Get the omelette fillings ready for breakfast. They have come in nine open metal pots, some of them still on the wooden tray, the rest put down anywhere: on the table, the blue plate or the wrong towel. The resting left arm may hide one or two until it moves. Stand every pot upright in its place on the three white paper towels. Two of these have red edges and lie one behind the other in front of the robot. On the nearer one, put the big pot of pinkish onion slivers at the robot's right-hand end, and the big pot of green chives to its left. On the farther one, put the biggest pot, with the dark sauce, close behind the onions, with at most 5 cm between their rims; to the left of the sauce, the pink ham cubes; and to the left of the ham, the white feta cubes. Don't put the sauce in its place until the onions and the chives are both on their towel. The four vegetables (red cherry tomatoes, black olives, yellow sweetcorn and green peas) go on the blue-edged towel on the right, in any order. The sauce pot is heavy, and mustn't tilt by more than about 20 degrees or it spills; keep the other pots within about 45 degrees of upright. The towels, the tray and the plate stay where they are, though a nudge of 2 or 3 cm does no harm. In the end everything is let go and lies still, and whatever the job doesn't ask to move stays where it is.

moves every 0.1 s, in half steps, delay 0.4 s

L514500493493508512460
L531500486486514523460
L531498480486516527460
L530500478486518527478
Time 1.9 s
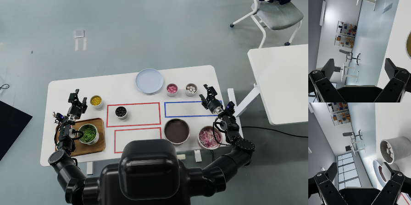C567 R567790400459519589513404527089e596741293 L383789394511512599478404514088e388747281

L530502478484518527490
L529498482484518529500
L531494484486518529500
L531494484488518527500
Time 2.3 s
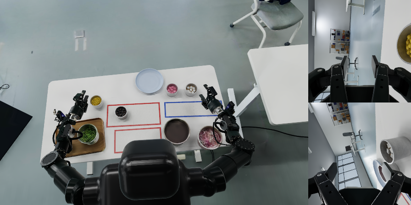C567 R567790400459519589513404527089e596741293 L390790391518523596494403524042e383743279

L533498484486518527500
L533500484486516529500
L533498484486516527500
L535502484486518527500
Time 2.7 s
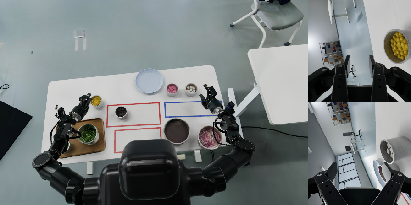C567 R567790400459519589513404527089e596741293 L398791386525540588521409535037e378736277

L533502486488518527500
L535504486486518527500
L535506486486518527500
L537504486488518527500
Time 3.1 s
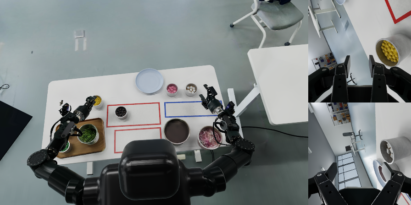C567 R567790400459519589513404527089e596741293 L404793383526553581540418541037e376731278

L541510485486518527500
L541512487486518525500
L543512487486520525500
L543514485486520527500
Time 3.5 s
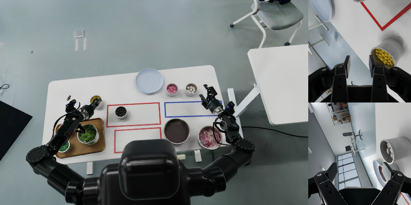C567 R567790400459519589513404527089e596741293 L410795379523567571561433543037e376727282

L545514485486520527500
L545516485486520525500
L541516487486518523500e537476547
L535514490489514521500e537470547
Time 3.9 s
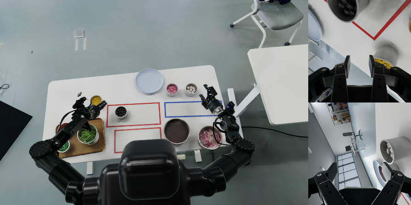C567 R567790400459519589513404527089e596741293 L418799374516579559580455540037e380724289

L526504500493512518500
L520500501497508508500
L514504497497506508500
L510506495495506510500e524472524
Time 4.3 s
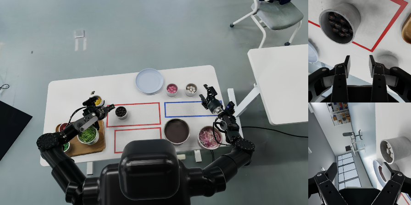C567 R567790400459519589513404527089e596741293 L424803370509587549589471534037e386722295

L516506497495506508500e528466528
L514496505497506510500
L516500499497508510500
L516506495495508508500
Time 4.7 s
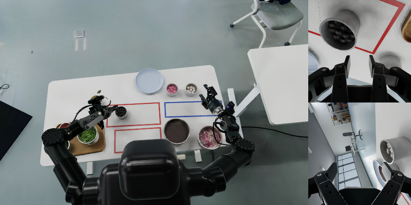C567 R567790400459519589513404527089e596741293 L428806369504590544593481530037e391719300

L510504497498504506500e525476518
L504500500e517476513
L503492508
L504496504
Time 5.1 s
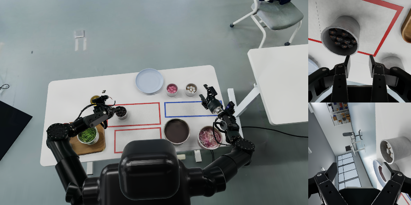C567 R567790400459519589513404527089e596741293 L430806369501590543595487527037e395716304

hold
hold
hold
hold
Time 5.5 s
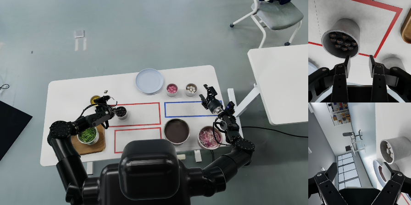C567 R567790400459519589513404527089e596741293 L430806368499591542596489526037e398714306

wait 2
L502518500
L504536502
L504544496
L504540496e523506512
L502530496e523496512
L502516502
L502506502500500500463
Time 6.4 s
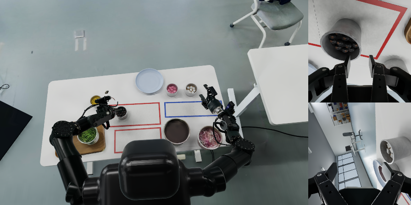C567 R567790400459519589513404527089e596741293 L431811369499590543596489526037e400715307

L500504498500500500463
L500504496498500500476
L500502496498500500494
L498502498500500500494
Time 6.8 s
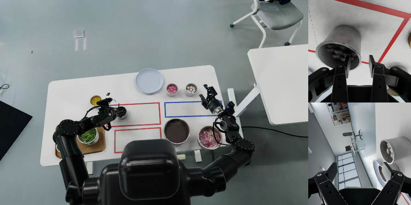C567 R567790400459519589513404527089e596741293 L432815369499591542596489526024e403716308

L498502498500500500494
L498490498
L498478498
L500462502e502456504
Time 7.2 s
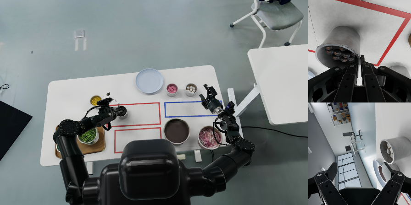C567 R567790400459519589513404527089e596741293 L432815369499591542596489526006e403716308

L499450508e504448504
L499462512
L497482510
L496496504
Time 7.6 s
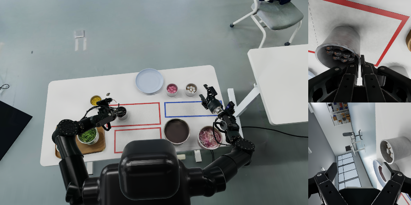C567 R567790400459519589513404527089e596741293 L432813367500591541596489526006e402715308

L498496504
L498496504
L498496504
L500498504
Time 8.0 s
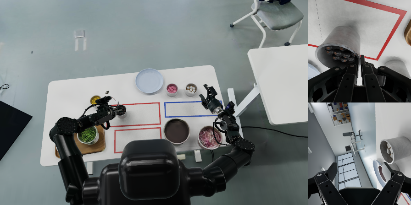C567 R567790400459519589513404527089e596741293 L432808368500591542596489526006e403709309

hold
hold
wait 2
L520494505500504500494
L535490510500508500494
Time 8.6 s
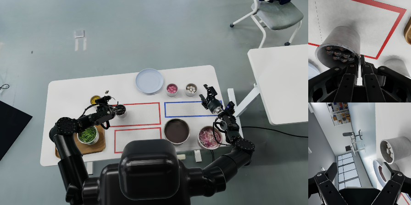C567 R567790400459519589513404527089e596741293 L431808369499591542596489526006e403709309

L553488518500514498494
L559492520500516500494e549490517
L563500520500516500494e557494518
L557506518500516500494
L541508511500510500494
L526518506500506500494
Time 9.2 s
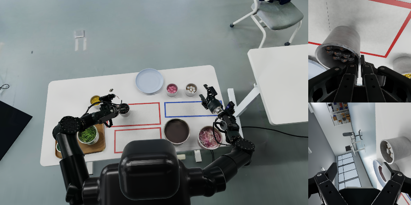C567 R567790400459519589513404527089e596741293 L440806372503591542598488519006e408709311

L518526501
L514528499498504500494
L510520497
L506518496
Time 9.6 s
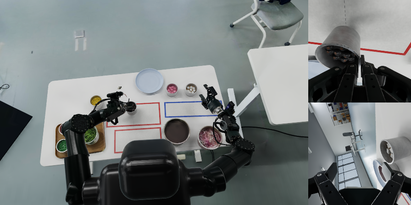C567 R567790400459519589513404527089e596741293 L449807375506590542599488511006e415710313

L502518498
L500520496
L500516496
L500514496
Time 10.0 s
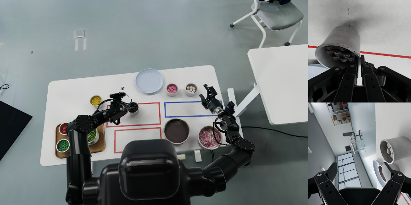C567 R567790400459519589513404527089e596741293 L451811376507590542599488509006e418713313

L500516498
L500512496498502500530
L500508494498502500530
L500504496500500500523
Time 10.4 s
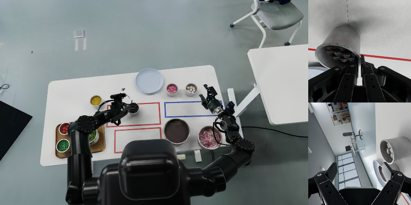C567 R567790400459519589513404527089e596741293 L451813376507591542599488509006e419715313

L498504496500500500506
L498504496
L496504496
L496504498
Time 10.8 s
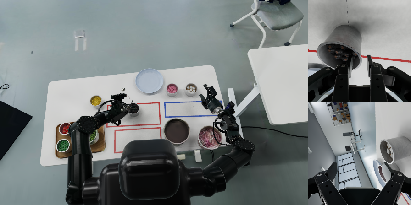C567 R567790400459519589513404527089e596741293 L451814376507590542599488509034e419716313

L498504498
hold
hold
hold
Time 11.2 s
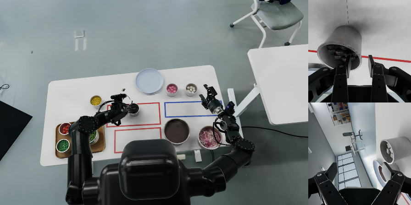C567 R567790400459519589513404527089e596741293 L451815376507590542599488508034e419716313

L498480500
L494460498
L480446495500498500500
L467444490
L451458481498498500500
L442472474
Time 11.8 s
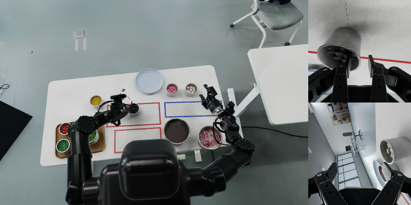C567 R567790400459519589513404527089e596741293 L451813375507591541599488508034e418714313

L436482468498496500500
L436482468e457460479
R500504504499498488460 L436482468498496500500e460462475
R500508506496494476460e504492500 L438480470496496500500
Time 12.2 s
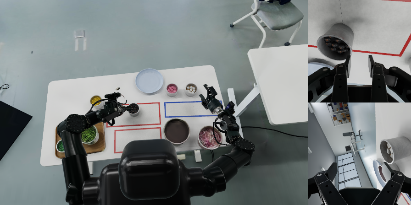C567 R567790400459519589513404527089e596741293 L444805371507591540599488509034e410706311

R497504508496494472460e506488502 L438480468
R501502510498496472479 L436482468498496500500
R497506508496494472491 L438484466
R499504510496494472500 L440484468498496498500
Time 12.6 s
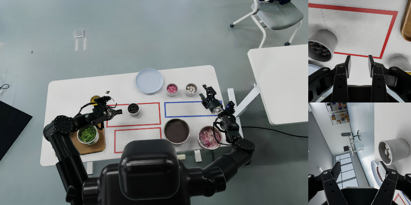C567 R566791401459525588504404529057e596740294 L430802362507593537599488512034e400699306

R499504510496492472500 L438484466496496498500
R499504510496492472500 L436484468
R499504510498494470500 L438486466498496500500
R499504510498494472500 L438488466496494500500
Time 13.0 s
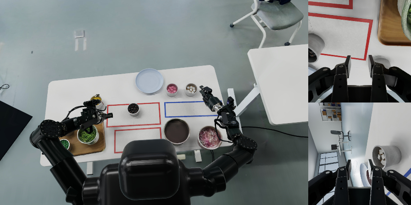C567 R566793402462536585483407531037e597737295 L417800355506593535598488514034e391694299

R497506510496494472500 L438490468
R499504510496494472500 L438494468498496498500
R495504510496492472500 L438496464
R497506510498494472500 L436496466498496500500
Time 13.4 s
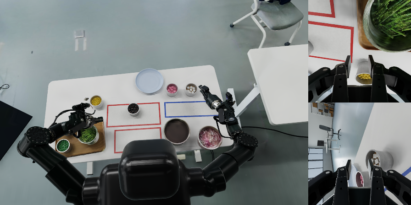C567 R566795404466544583465412533037e597734298 L406798348506594533598488515034e384692292

R495506510498494472500 L438498466496494500500
R493508510496492472500 L438498468
R493506512496492472500 L436500466498496500500
R495508512496494472500 L436502466
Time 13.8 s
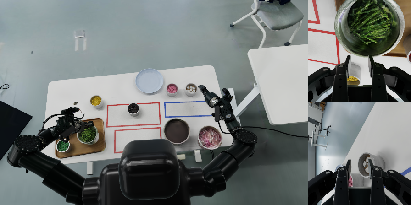C567 R567797405474555580444424533037e595731301 L393797340506595531598488517034e378691282

R495508510496494472500 L436504466498496498500
R495508510498494472500 L436508462496494498500
R495508512498494472500 L436512464496494500500
R493510510496492472500 L438516464
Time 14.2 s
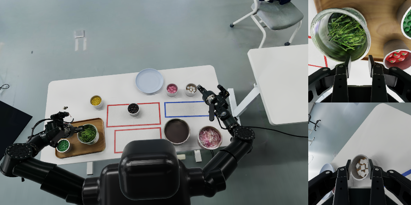C567 R567800407482562576428439533037e592729305 L380797333506596529597489519034e374691275

R493508512496492472500 L438518462496496500500e489516479
R495508512496494472500 L437518460496494500500
R495508510498494474500 L442518464496496500500
R493506508497494480500 L450516469
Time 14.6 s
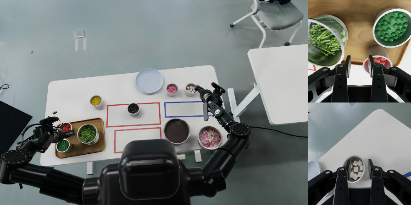C567 R567802408491567574417455531037e589728309 L370799326506596527597488521034e372692270

R496506506497496484500 L461512477498498500500
R496502506499498490500 L479508487
R496504504499498492500 L483506489
R500504504499498490500 L483506491498500500500
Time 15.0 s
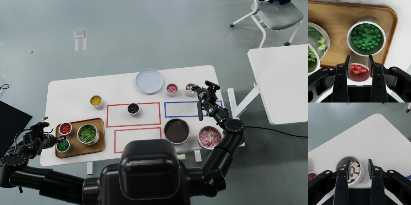C567 R567804410501569572408473528037e584728313 L358803319506597525596488524034e370695267

R498504504499498490500 L481506489
R496502502499498492500 L487506491
R496502502498498494500 L486504493
R498502502500498494500 L488504493498498502500
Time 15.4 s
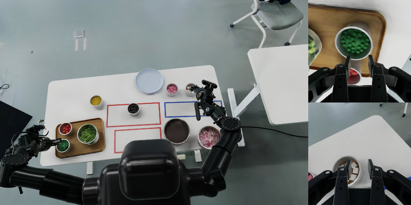C567 R567805410506570571406480527037e581728315 L353804316506597524596488525034e370696267

R500502502500498494500 L488504493
R500502502498498494500 L488504493
L492504497
hold
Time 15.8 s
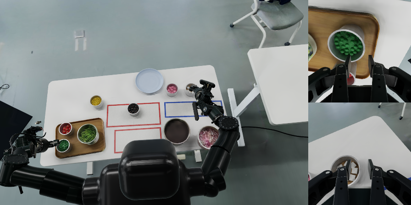C567 R566805411509570571404486526037e579728316 L349805314505597523596488526034e370697268

hold
hold
hold
hold
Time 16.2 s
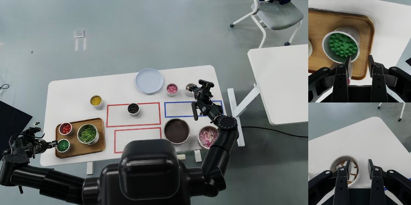C567 R566806411510570570404489525037e578729316 L348806313505597522596489526034e370698268

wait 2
R498520500
R496538502
R492544497
R492538497
R494528500
R496522500
R496512498500500500463
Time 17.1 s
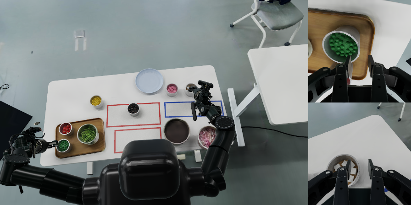C567 R566811411511570570404489525037e575731317 L348806313505597523596489526034e370698269

R498506498500500500463
R500502498500500500477
R500502498500500500494
R500502498500500500494
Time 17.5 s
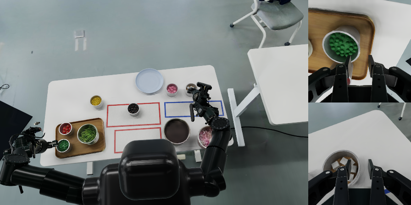C567 R565815412511570570404489526024e572734317 L348806313505597523596489526034e370698269

R500502498500500500494
R500490498
R500478498
R502460504
R504450506
R502466506
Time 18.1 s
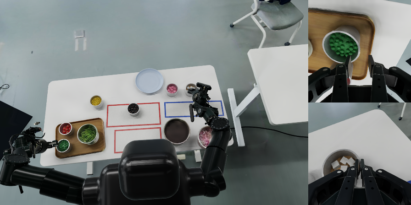C567 R565815411511570570404490525007e573734317 L348806313505597523596489526034e370698269

R502484506
R502494502
R500494502
R500494504
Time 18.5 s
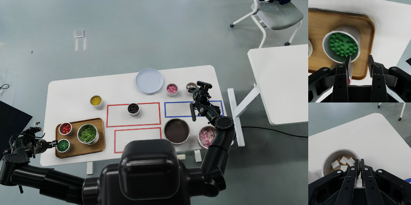C567 R565809411511571570404490525007e576730317 L348806313505597523596489526034e370698269

R500494504
R500496504
hold
hold
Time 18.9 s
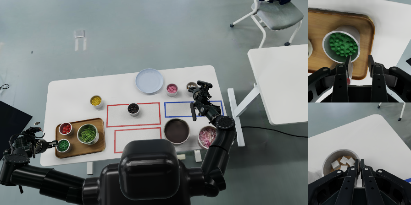C567 R565808411511571570404490525007e577730317 L348806313505597523596489526034e370698269

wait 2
R488482495500494502494
R479466489500488500494
R475450484500484498494
R471442482500484498494
R461448477500480500494
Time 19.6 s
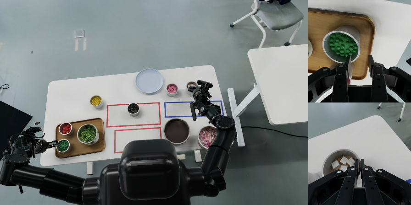C567 R564807411509570570404489524007e578728317 L348806313505597523596489526034e370698269

R456460475502474500494
R448482470500470498494
R444494468500470498494
R438500466500470500494
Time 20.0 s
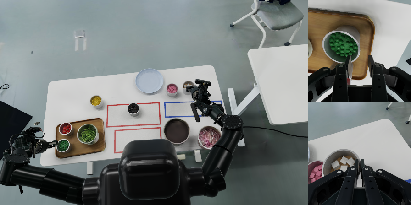C567 R557798408502570571402489513007e582722315 L348806313505597523596489526034e370698269

R438500466500470500494
R438502466498470500494
R438502466498470500494
R438502468500470498494
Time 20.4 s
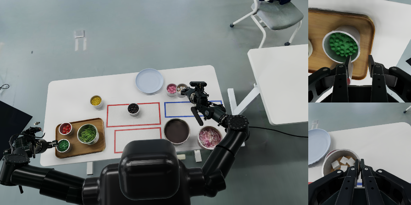C567 R545794402487570570401489492007e586718314 L348806313505597523596489526034e370698269

R436502468500470498494
R434510466500470500494
R436518466500470500494
R438524466498472500494
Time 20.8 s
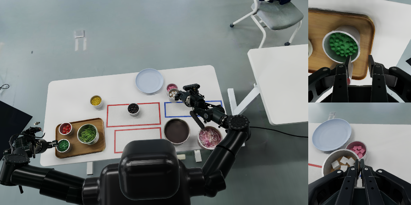C567 R531794395470570565406489469007e586717314 L348806313505597523596489526034e370698269

R440528466498472500494
R438528466500472500494
R438528466500474500494
R438526466498472500494
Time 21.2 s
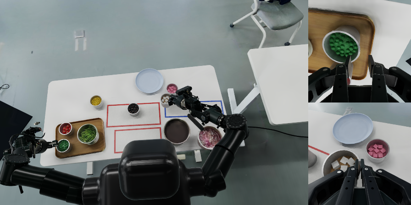C567 R517796388457570557414489449007e583718316 L348806313505597523596489526034e370698269

R438528466498472498494
R440528468500474498494
R442524468500476500494
R461518477498484500494
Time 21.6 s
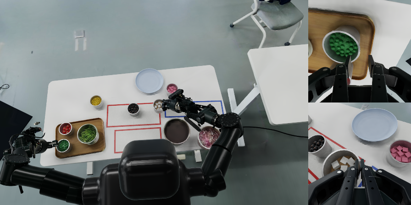C567 R506800382448570549425489435007e579720318 L348806313505597523596489526034e370698269

R473522484498488500494
R479526487500490500494
R481528485500492500494
R485522487500494500494
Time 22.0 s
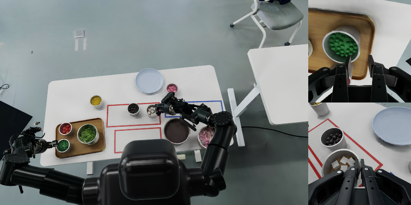C567 R495805377440570539437489423007e573723320 L348806313505597523596489526034e370698269

R492520493
R496520496
R500520496
R498518494
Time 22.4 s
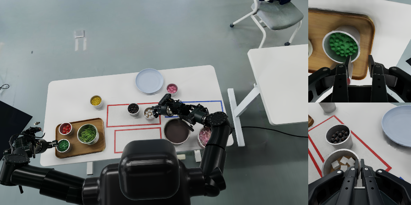C567 R490809374438570535442489419007e570726321 L348806313505597523596489526034e370698269

R500518496
R500520496
R500514496
R500508496498498498530
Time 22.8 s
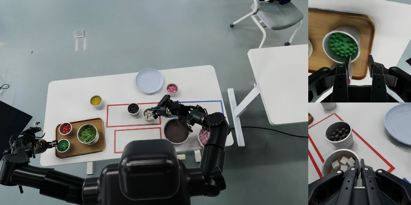C567 R490812374437570535443489419007e568729321 L348806313505597523596489526034e370698269

R500504498498498498530
R502504498500500498523
R502504496500500500505
R502504496
